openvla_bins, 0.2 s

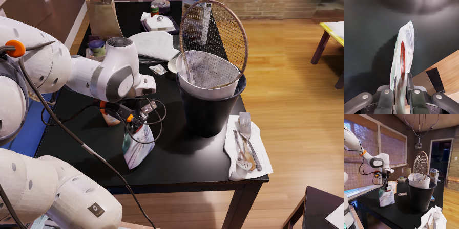R -138 43 936, 0 70 72, 84 39 -38, 16. Camera 903, 0 -70 -71

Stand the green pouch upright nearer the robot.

130 112 144 128 128 128 1
